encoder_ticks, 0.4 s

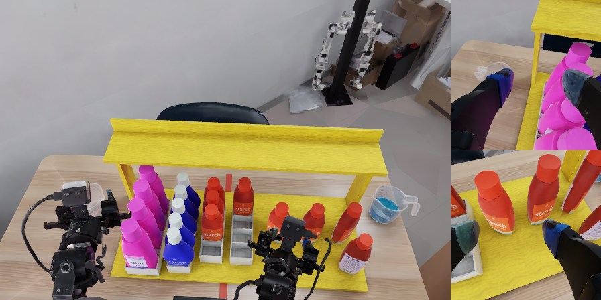R joints -15 3 -16 117 -7 -36 -32, 304 -156 195, 83 -26 -49, -30 -95 0, 60. L joints 9 -25 -21 128 -26 9 44, 322 280 312, 93 18 -31, 19 -98 1, 47. Camera -79 -25 940, 65 4 -76, 5 -100 0
1879,2087,1866,3384,1972,1640,1681,60,2154,1766,1810,3499,1747,2156,2553,47

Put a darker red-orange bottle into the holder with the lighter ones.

1848,2075,1993,3414,1996,1637,1681,61,2154,1766,1810,3499,1747,2156,2553,47
